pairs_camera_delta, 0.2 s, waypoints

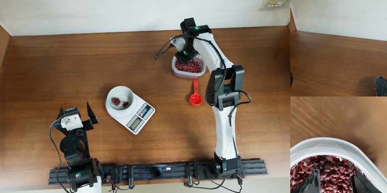R 189 -179 948, -3 23 97, 76 -63 17, 30. L -264 44 720, -29 -83 48, 96 -27 11, 95. Camera 864, 0 -39 -92

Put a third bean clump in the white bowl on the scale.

R: position x=-7 y=+11 z=+9 rotation rx=-1.4 ry=+0.8 rz=+1.8 grip=+1 | L: position x=+0 y=+0 z=+0 rotation rx=-0.1 ry=-0.1 rz=+0.0
